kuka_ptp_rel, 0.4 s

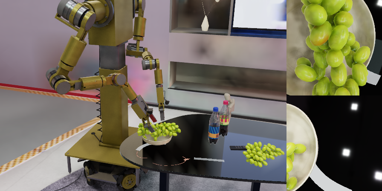R joints -117 78 -143 113 -29 -57 -127, 321 -195 165, 46 28 -84, 13 -96 -24, 81. L joints -89 -107 156 -73 12 71 -81, 326 -16 134, 18 -25 -95, 22 -93 29, 82. Torso joints 130. Base. Camera 736 -1734 934, -28 90 -34, 95 30 0

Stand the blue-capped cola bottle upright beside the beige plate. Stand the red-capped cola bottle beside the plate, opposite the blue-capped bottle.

R: PTP_REL {A1 7.76, A2 6.26, A3 -3.07, A4 -6.07, A5 -3.99, A6 -0.96, A7 -1.70}
R: GRIP(82.9)
L: PTP_REL {A1 -0.45, A2 4.01, A3 0.53, A4 -10.60, A5 6.40, A6 5.11, A7 5.55}
L: GRIP(82.8)
